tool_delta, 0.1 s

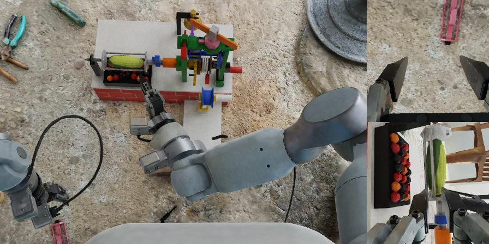R -105 983 374, -42 22 88, 1 -97 25, 17. L -325 1069 59, 8 97 -22, -92 -2 -40, 63. Camera 1201, 0 97 26, 100 0 0

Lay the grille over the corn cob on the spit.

R501499499500501500499 L515519527499502506501
